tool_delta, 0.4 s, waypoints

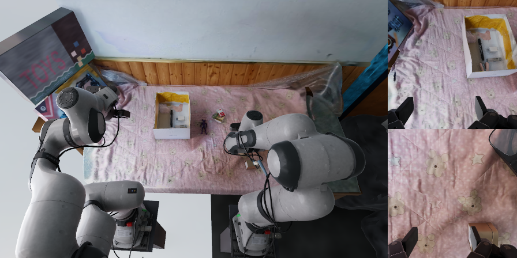R 265 1056 530, 0 100 -1, 99 0 11, 77. L -345 759 563, 5 88 47, 100 -4 -5, 89. Camera 1157, 1 84 55, 100 -1 0

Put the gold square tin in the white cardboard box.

R452575524499501497501 L500500500500500500501
